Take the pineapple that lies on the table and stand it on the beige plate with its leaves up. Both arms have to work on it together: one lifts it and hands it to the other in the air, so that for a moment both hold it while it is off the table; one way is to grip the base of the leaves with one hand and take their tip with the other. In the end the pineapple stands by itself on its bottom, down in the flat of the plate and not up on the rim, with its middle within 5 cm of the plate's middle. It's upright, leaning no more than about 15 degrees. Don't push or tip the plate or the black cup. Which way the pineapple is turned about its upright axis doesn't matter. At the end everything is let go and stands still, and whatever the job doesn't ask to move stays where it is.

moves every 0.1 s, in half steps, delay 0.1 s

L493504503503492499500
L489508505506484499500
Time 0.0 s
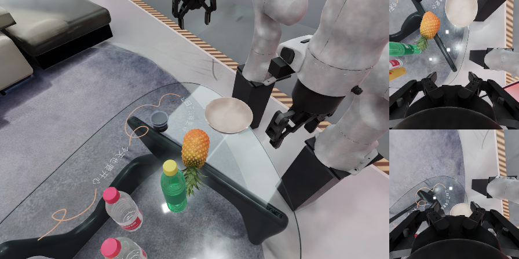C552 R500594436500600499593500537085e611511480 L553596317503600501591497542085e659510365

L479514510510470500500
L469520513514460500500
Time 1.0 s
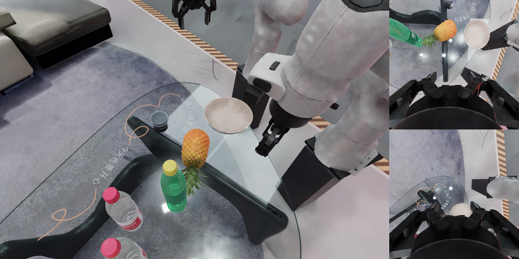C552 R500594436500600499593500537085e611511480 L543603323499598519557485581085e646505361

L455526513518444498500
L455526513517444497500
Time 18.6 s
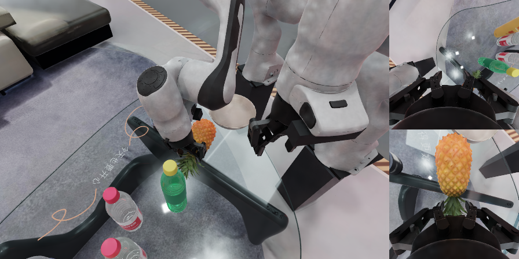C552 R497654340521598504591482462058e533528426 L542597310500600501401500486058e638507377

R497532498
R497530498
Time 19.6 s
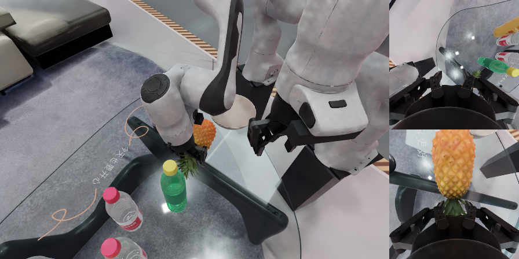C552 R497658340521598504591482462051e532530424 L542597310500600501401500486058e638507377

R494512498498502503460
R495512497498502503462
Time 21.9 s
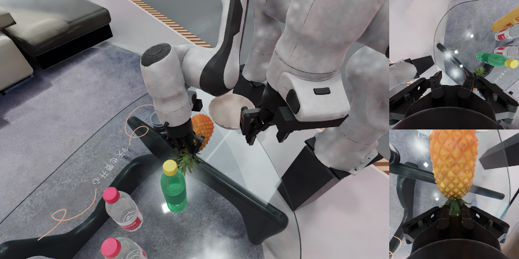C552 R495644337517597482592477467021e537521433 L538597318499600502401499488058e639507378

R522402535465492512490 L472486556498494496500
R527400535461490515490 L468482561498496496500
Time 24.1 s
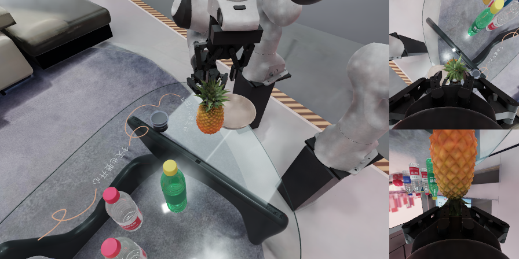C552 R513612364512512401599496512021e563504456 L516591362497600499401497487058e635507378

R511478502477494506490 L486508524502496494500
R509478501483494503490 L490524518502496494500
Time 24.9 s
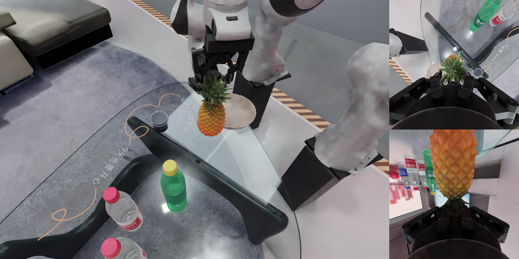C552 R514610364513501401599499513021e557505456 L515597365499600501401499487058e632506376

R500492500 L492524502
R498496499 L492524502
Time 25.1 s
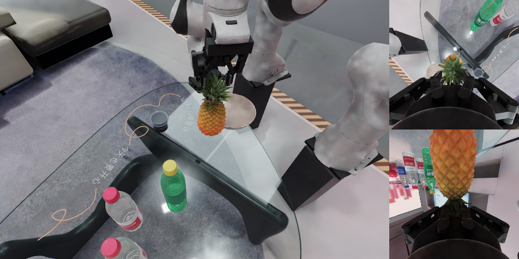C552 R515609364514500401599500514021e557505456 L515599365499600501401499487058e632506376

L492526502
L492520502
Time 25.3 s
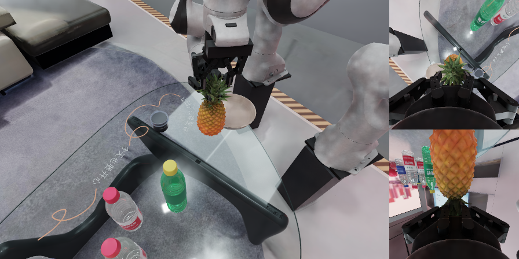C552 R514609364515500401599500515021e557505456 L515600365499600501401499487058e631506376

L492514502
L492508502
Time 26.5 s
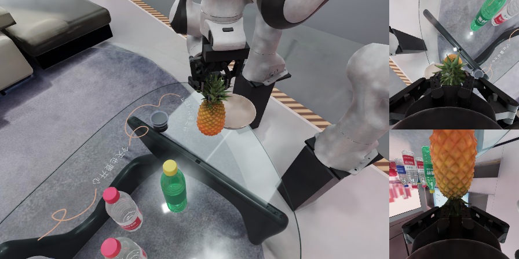C552 R514609364515500401599500515021e557505456 L514602365499600500401499485058e629506375

hold
L503500499501500498460
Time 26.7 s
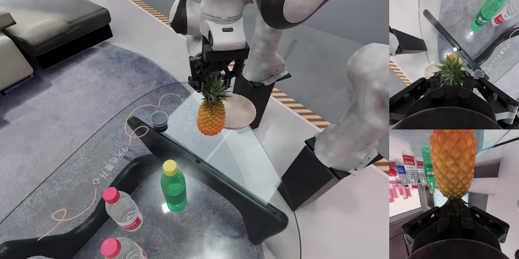C552 R514609364515500401599500515021e557505456 L514602365499600500401499485058e629506375

L503500499501500498460
L503498499501500498460
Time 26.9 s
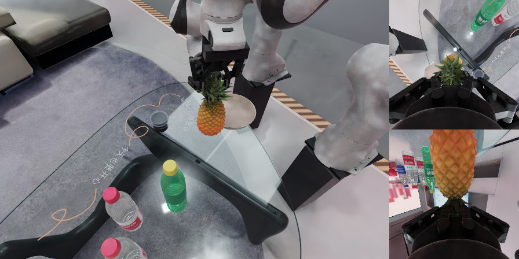C552 R514609364515500401599500515021e557505456 L514602365499600500401499485050e629506375

L503498499501500498460
L503498499501500498464
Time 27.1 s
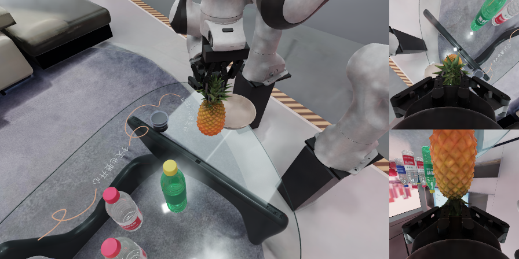C552 R514609364515500401599500515021e557505456 L514603365500600500401500485032e629506375

L500498500500500500473
L500498500500500500482
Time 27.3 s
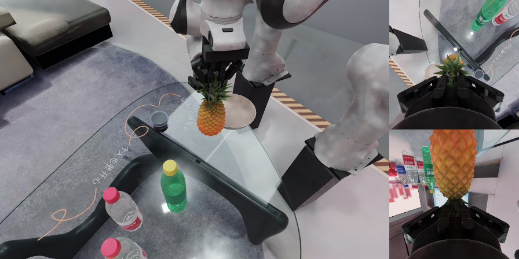C552 R514609364515500401599500515021e557505456 L514603365500600500401500485012e629506375

L500498500500500500488
L500498500500500500488
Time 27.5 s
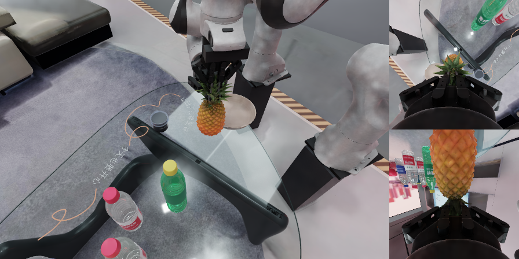C552 R514609364515500401599500515021e557505456 L514602365500600500401500485012e629505375

L500498500500500500488
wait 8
R502502501500500500537
R502500501500500500537
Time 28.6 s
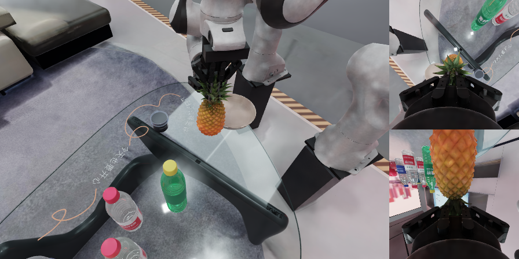C552 R514609364515500401599500515021e557505456 L514602365500600500401500485012e629505375

R501500503500500500537
R501500503500500500528
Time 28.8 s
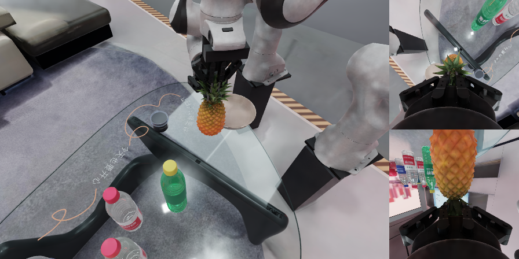C552 R514609364515500401599500515034e557505456 L514602365500600500401500485012e629505375

R496500527500500500520
R491500552500500500511
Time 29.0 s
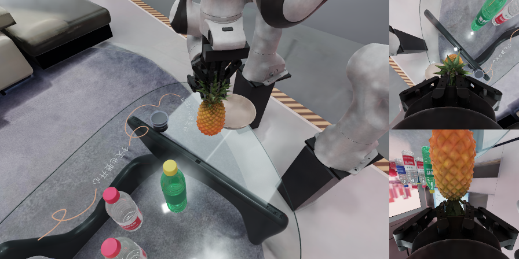C552 R515609365515500401599500515051e558505456 L514602365500600500401500485012e629505375

R482496580
R473490596
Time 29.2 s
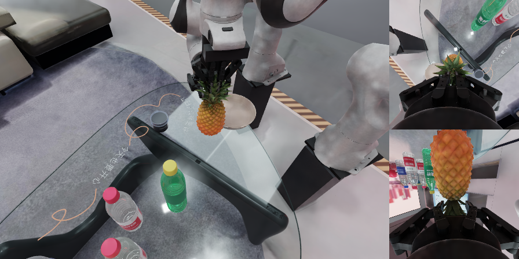C552 R514610367515502401599500515058e558505457 L514602365500600500401500485012e629505375

R472484597
R464478592494502498500
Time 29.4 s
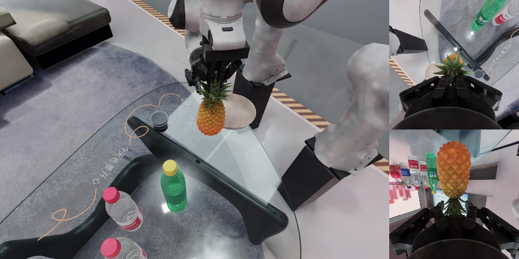C552 R512610374515503401599501515058e558504459 L514602365500600500401500485012e629505375

R457474584494500498500
R451472575494500498500
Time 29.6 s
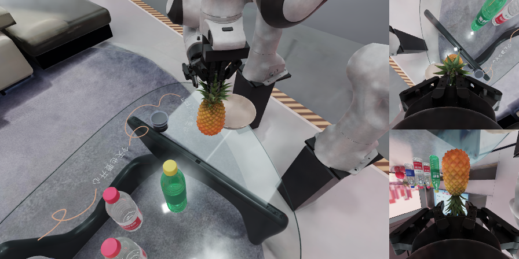C552 R510610381514503401599500514058e558504461 L514602365500600500401500485012e629505375

R442470571494498498500 L511504515
R434468571494498498500 L523504530
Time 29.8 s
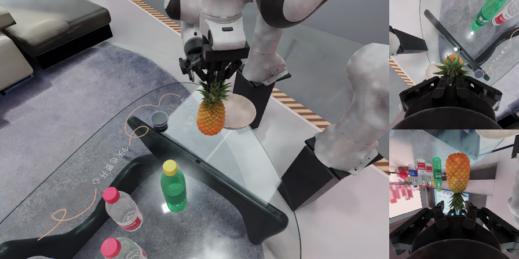C552 R506609387514503401599500514058e558504462 L514602365500600500401500485012e629505375

R432470567494498498500 L532506541
R450478548494498498500 L550506558
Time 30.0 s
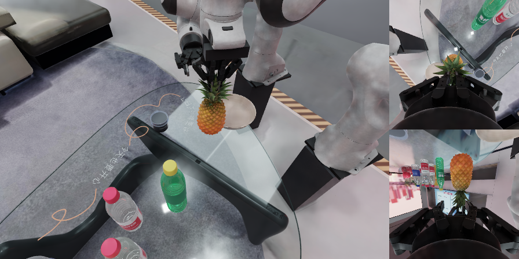C552 R502607392513503401599501514058e558504464 L515602367501600500401501486012e630506375

R469486527492498497500 L561506571
R487494508492496497500 L566506574
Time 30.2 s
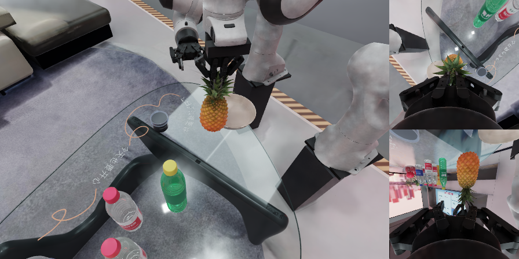C552 R498606396513504401599501513058e557504465 L517603371502600500401502487012e632506376

R494496501492496497500 L570506575
R496496499492496497500 L571506573
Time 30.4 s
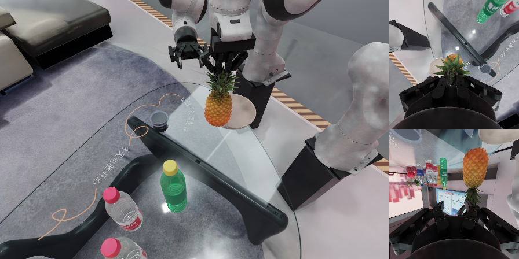C552 R498606397513504401599501513058e557504465 L521603377502600501401502487012e636507378

R494494501492496497500 L571506570
R494496501494496498500 L568514571499496504490
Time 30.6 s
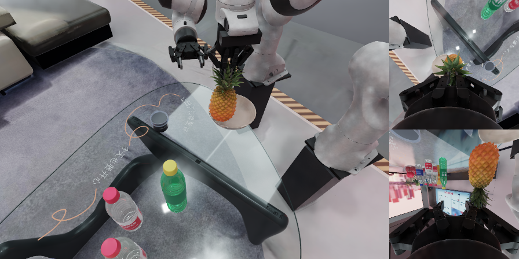C552 R498605397513503401599501513058e556504465 L526603383502600501401502487012e640508380

R493498503 L566522570
R493500503 L563528564
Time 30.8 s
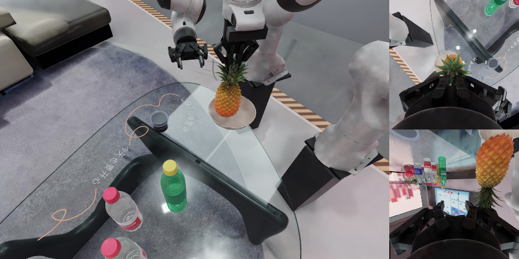C552 R498605397515501401599500515058e555505465 L530604389502600500401502487012e645510381

R496500502 L547524542
L530534523
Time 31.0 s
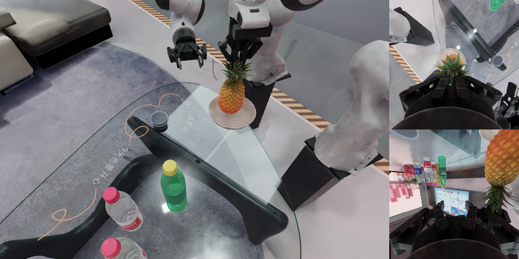C552 R497605397515500401599500515058e554505466 L535606394502600500401502487012e649511382

L516542509
L508548506
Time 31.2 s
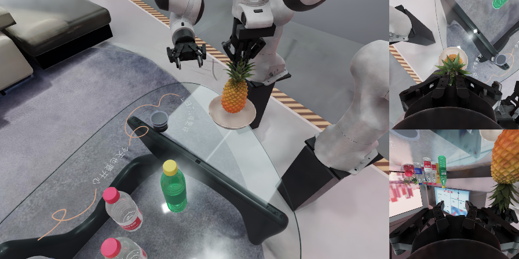C552 R497605397515500401599499515058e553505466 L537607396502600499401502487012e651512383

L504548505501498506490
L501544506501498506490
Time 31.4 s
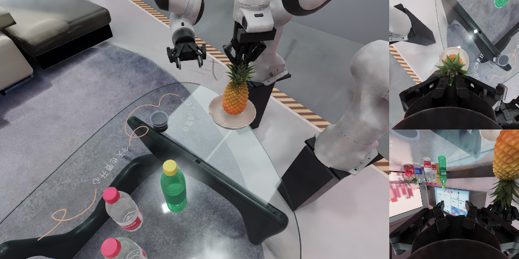C552 R497605397515500401599499515058e553505466 L538610396502600499401502486012e651512383

L498538506504498505490
L497532508504498505490
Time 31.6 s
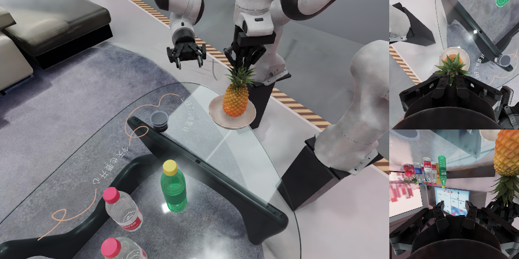C552 R497605397515500401599499515058e553505466 L539613396502600498401502487012e651512383

L495530507504496505490e497506515
L495528507504498505490e498506518
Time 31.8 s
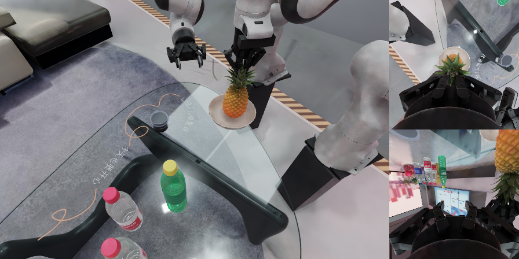C552 R497605397515500401599499515058e553505466 L539615396502600498401502487012e650512383

L494526505504498505490
L493524503
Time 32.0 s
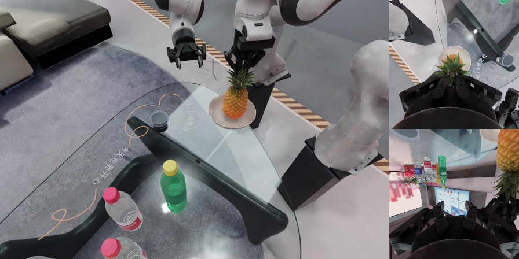C552 R497605397515500401599500515058e553505466 L539616397502600499401502486012e650512384

L493520500
L493516500
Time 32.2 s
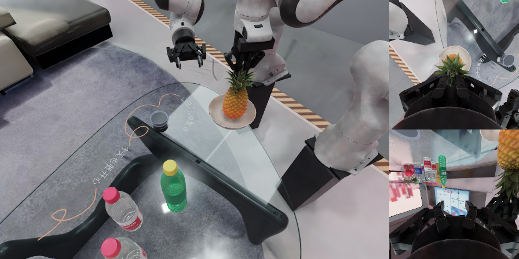C552 R497605397515500401599500515058e553505466 L539617397502600499401501486012e650512384

L493512500
L493510500
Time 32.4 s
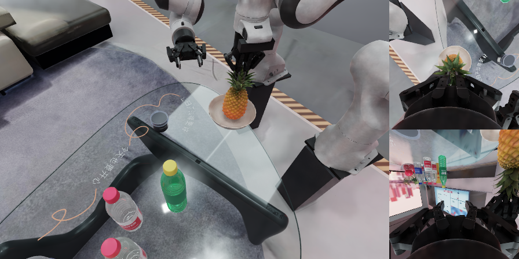C552 R497605397515500401599500515058e553505466 L539617397502600499401501486012e650512384

L493510500
L494510498
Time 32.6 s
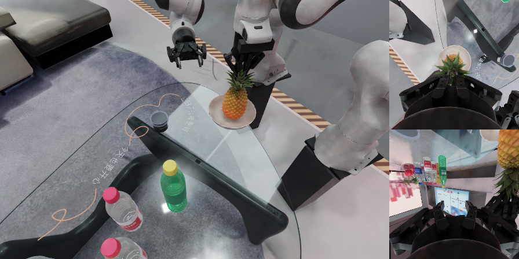C552 R497605397515500401599500515058e554505466 L539618397501600499401501485012e650512384

L495506497
L497502498
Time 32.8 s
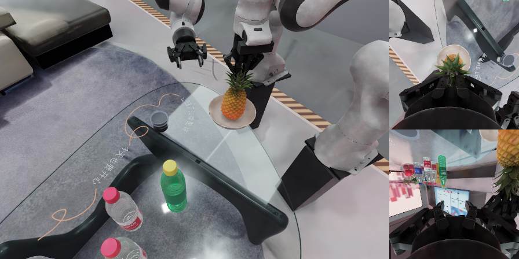C552 R497605397515500401599500515058e554505466 L538619397500600500401500485012e649513385

hold
hold
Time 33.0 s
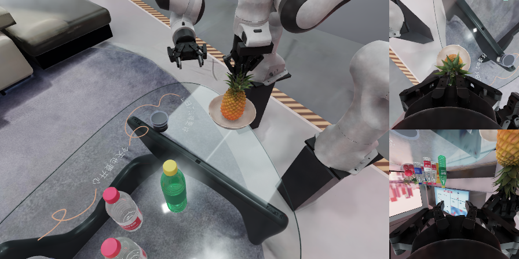C552 R497605397515500401599500515058e554505466 L538619397500600501401500486012e649513385

hold
hold
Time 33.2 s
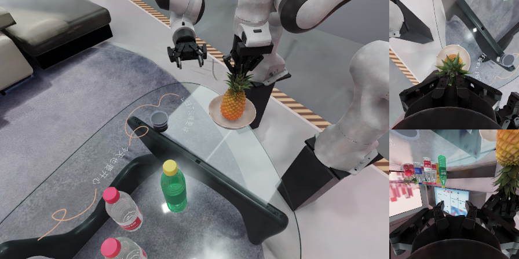C552 R497605397515500401599500515058e554505466 L538619397500600501401500486012e649513385

L502496501498500499540
L502496501498500499540
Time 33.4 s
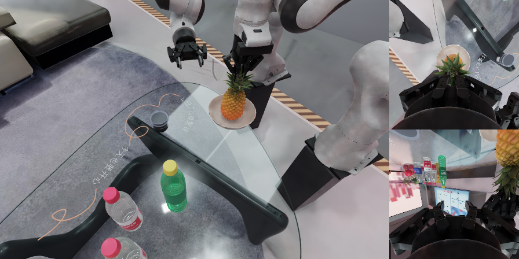C552 R497605397515500401599500515058e554505466 L538619397500600500401500486012e649513385

L502496501498500499540
L502496501498498499534
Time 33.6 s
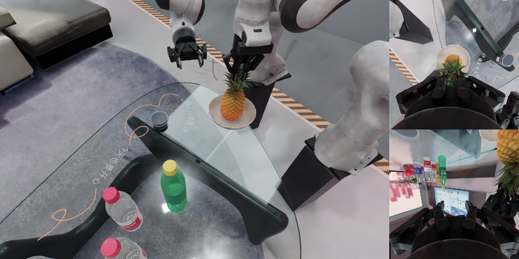C552 R497605397515500401599500515058e554505466 L538619397499600500401499486026e650513385

L502474501499498497525
L502452501499498497516
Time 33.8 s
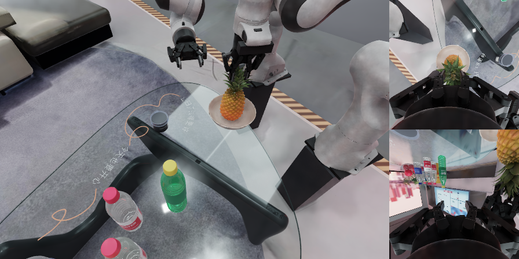C552 R497605397515500401599500515058e554505466 L538618397499600500401499486044e650513385

L502414501501498498507
L501382498
